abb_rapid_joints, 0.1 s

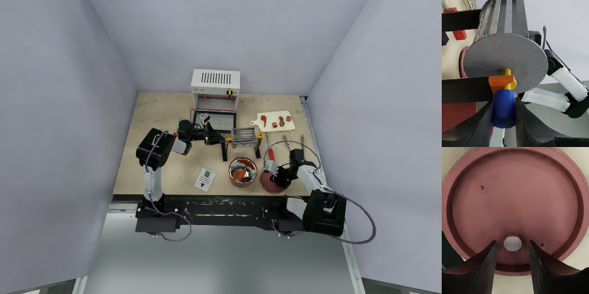R joints -8 65 26 -46 -21 -77, 151 -297 20, 13 35 -93, 93 -36 -1, 32. L joints -21 117 49 69 62 -82, 322 1 158, 11 -99 0, -14 -1 99, 23. Camera -156 20 979, 47 -1 -88, 1 -100 2
T_ROB_R: MoveAbsJ [-7.6,64.7,25.6,-45.5,-20.8,-76.6], vmax, fine, tool0;
T_ROB_R: g_MoveTo 32.0;
T_ROB_L: MoveAbsJ [-21.2,117.4,49.1,69.0,62.4,-82.4], vmax, fine, tool0;
T_ROB_L: g_MoveTo 22.9;

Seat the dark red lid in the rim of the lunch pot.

T_ROB_R: g_MoveTo 0.0;
T_ROB_L: g_MoveTo 0.0;
